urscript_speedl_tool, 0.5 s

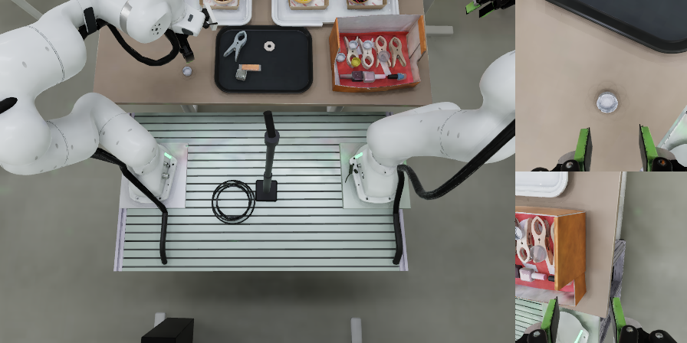R 633 873 677, -38 93 1, 93 38 2, 51. L -239 990 610, 0 100 0, 46 0 -89, 47. Camera 1108, -1 98 22, 100 1 0

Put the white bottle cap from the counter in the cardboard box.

speedl(in_tool([0.000, 0.000, 0.000, 0.00, 0.00, 0.00]), a=5) # right
rq_move(107) # right
speedl(in_tool([-0.022, -0.010, 0.023, 0.00, -0.01, -0.03]), a=5) # left
rq_move(119) # left
